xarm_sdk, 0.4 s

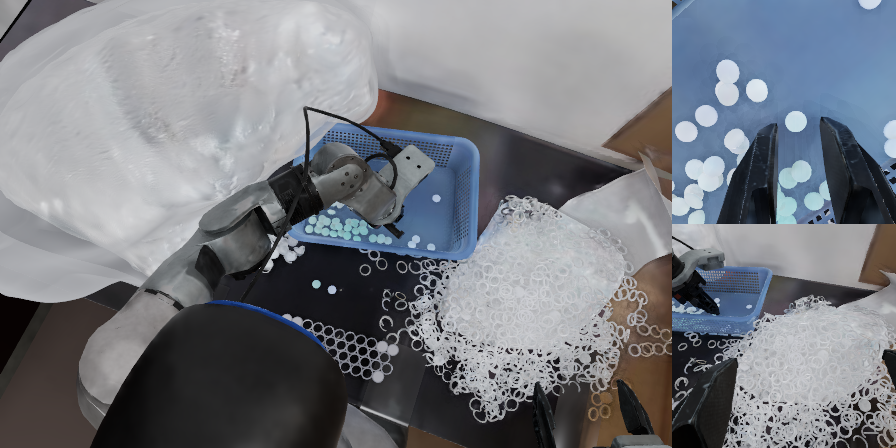R 163 -284 180, 89 35 -28, 36 -93 -1, 82. L 349 -21 20, 31 -16 -94, -40 -92 2, 21. Camera 62 -41 753, 31 11 -94, 35 -94 0
right.set_servo_cartesian([162.9, -283.9, 179.6, -177.3, -73.6, 18.7])
right.set_gripper_position(850)
left.set_servo_cartesian([349.3, -21.2, 20.4, 178.7, -20.1, -23.3])
left.set_gripper_position(214)

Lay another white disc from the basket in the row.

right.set_servo_cartesian([162.9, -283.7, 179.9, -177.4, -73.7, 18.9])
left.set_servo_cartesian([352.2, -20.4, 17.3, 179.3, -20.5, -23.4])
left.set_gripper_position(217)
